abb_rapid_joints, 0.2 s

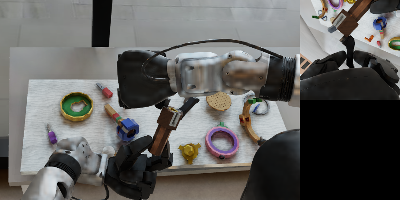R joints -130 -23 101 9 -5 -11 13, 289 90 275, 56 -38 -74, -4 88 -48, 12, tips -18 90 121, -16 109 113, -53 60 56. L joints -32 46 -48 21 -92 72 -59, 222 77 195, 3 -39 92, 2 -92 -40, 23, tips 2 67 127, 2 97 130, 42 40 58. Camera -135 202 780, 61 -16 -78, -8 -99 14
T_ROB_R: MoveAbsJ [-130.0,-22.7,101.5,8.7,-5.2,-11.4,13.0], vmax, fine, tool0;
T_ROB_R: g_MoveTo 12.0;
T_ROB_R: Set_thumb [-18.3,89.8,121.2];
T_ROB_R: Set_index [-16.3,109.2,113.4];
T_ROB_R: Set_middle [-53.3,59.9,56.4];
T_ROB_L: MoveAbsJ [-31.8,45.8,-47.6,20.9,-92.4,72.2,-58.9], vmax, fine, tool0;
T_ROB_L: g_MoveTo 22.8;
T_ROB_L: Set_thumb [2.0,67.3,126.9];
T_ROB_L: Set_index [1.5,97.4,130.4];
T_ROB_L: Set_middle [42.3,40.4,58.4];

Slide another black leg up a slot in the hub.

T_ROB_R: MoveAbsJ [-129.7,-22.3,101.5,6.6,-5.3,-8.9,13.0], vmax, fine, tool0;
T_ROB_R: g_MoveTo 0.0;
T_ROB_R: Set_index [-16.3,109.4,113.4];
T_ROB_L: g_MoveTo 0.0;
T_ROB_L: Set_thumb [1.9,67.5,126.8];
T_ROB_L: Set_index [1.7,97.8,130.6];
